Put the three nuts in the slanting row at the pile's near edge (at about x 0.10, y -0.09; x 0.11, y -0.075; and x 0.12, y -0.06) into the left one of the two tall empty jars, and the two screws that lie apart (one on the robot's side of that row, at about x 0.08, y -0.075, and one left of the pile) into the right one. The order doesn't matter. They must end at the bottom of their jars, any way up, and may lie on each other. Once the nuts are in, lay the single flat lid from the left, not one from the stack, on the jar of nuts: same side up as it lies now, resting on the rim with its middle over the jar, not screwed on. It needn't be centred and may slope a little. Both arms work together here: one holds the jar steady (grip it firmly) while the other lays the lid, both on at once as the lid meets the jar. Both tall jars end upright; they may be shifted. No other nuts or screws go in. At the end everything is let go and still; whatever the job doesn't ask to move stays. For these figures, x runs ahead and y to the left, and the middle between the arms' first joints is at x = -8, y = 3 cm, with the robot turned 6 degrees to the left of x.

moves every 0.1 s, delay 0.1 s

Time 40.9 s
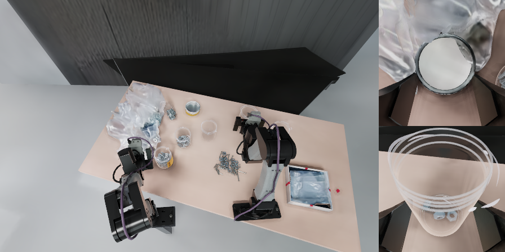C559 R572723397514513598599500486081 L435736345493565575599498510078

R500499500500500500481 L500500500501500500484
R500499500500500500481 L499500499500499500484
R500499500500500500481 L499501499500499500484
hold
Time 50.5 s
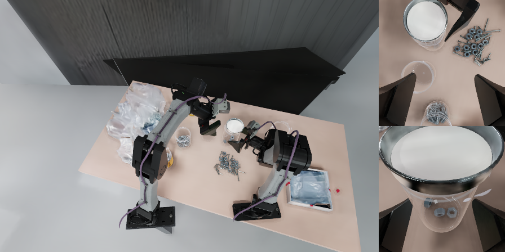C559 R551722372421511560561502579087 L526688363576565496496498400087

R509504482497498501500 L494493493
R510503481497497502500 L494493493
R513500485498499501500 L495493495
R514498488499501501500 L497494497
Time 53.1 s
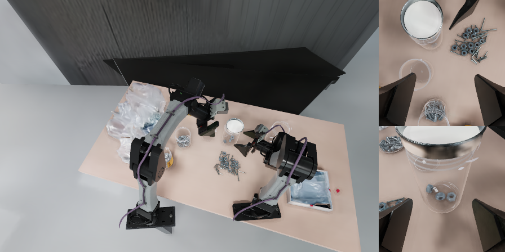C559 R557721367421511561561503579087 L524686361577564496496498400087

done
